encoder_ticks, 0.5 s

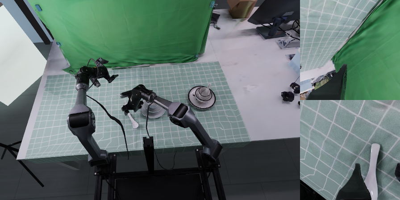R joints 49 136 -121 12 63 19, 291 145 62, -8 32 -94, 45 -83 -33, 60. L joints 5 103 -91 -43 49 -89, 494 240 239, 65 -46 -61, 75 53 39, 98. Camera -194 25 1022, 51 -1 -86, -6 -100 -2
2604,3600,675,2182,2761,2263,60,2108,3216,1013,1555,2601,1040,98

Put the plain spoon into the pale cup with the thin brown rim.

2612,3640,706,2192,2690,2250,43,2108,3216,1013,1555,2601,1040,99
